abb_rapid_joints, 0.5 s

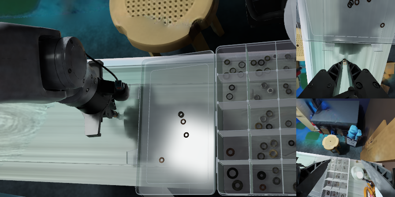R joints -36 -28 47 -122 145 48 -80, 454 -191 297, 54 11 -83, 15 -99 -4, 82. L joints 155 83 -101 -98 -89 12 -17, 368 168 34, 0 -1 -100, -100 -9 0, 9. Camera 152 -187 866, 27 31 -91, 9 -95 -29
T_ROB_R: MoveAbsJ [-35.8,-27.6,46.9,-121.6,145.2,48.4,-80.1], vmax, fine, tool0;
T_ROB_R: g_MoveTo 81.9;
T_ROB_L: MoveAbsJ [155.4,82.7,-100.7,-98.1,-89.0,12.4,-16.9], vmax, fine, tool0;
T_ROB_L: g_MoveTo 9.2;

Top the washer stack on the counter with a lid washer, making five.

T_ROB_L: MoveAbsJ [156.5,81.9,-101.5,-97.4,-87.9,13.2,-16.7], vmax, fine, tool0;
T_ROB_L: g_MoveTo 3.4;
